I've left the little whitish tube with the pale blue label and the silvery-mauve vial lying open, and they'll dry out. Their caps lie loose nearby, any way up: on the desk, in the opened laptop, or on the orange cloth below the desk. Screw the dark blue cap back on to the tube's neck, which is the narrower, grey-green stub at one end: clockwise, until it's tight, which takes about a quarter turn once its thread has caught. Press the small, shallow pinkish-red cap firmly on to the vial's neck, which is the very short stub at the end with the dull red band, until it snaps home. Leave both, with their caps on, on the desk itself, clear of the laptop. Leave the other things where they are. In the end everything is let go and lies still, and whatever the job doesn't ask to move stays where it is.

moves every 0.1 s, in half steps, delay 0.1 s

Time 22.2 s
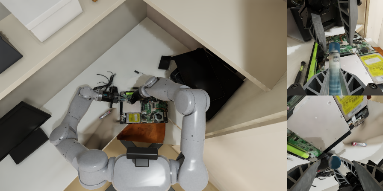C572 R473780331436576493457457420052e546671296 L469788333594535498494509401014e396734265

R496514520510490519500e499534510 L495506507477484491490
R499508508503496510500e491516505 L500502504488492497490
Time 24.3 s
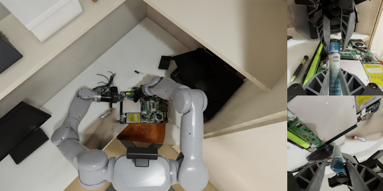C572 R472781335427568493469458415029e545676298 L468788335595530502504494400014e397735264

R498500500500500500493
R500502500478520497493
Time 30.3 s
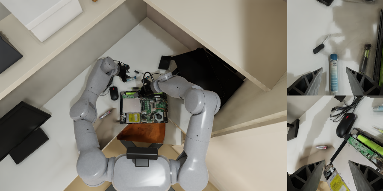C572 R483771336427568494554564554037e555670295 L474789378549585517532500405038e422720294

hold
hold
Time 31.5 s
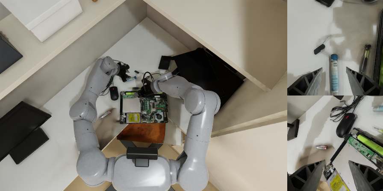C572 R483771336427568494554564554037e555670295 L474789378549585517532500405038e422720294

hold
hold
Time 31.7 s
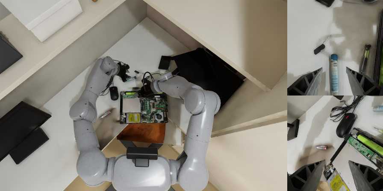C572 R483771336427568494554564554037e555670295 L474789378549585517532500405038e422720294

done
